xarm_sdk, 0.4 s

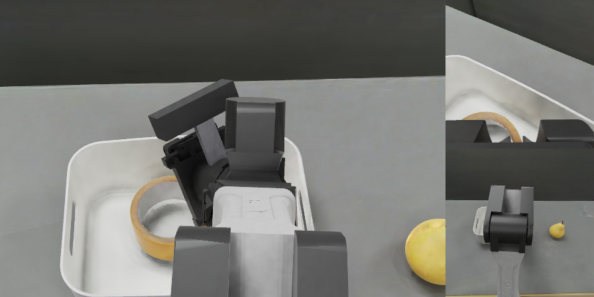R 464 -143 43, 80 17 -58, 21 -98 1, 13. Camera 12 7 721, 58 -24 -78, -38 -92 0
arm.set_servo_cartesian([463.6, -143.0, 43.0, 179.1, -54.4, 12.9])
arm.set_gripper_position(155)

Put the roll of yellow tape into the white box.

arm.set_servo_cartesian([459.3, -140.1, 29.0, 181.7, -53.0, 10.8])
arm.set_gripper_position(0)
